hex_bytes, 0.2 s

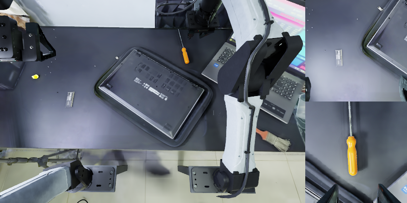R 164 424 451, -2 98 20, 100 0 10, 42. L -273 253 221, 1 89 46, 100 -2 2, 98. Camera 557, 0 93 38, 100 0 0

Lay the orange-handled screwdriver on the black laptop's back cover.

8167EF9147FA7C47E791A800800800800800800000
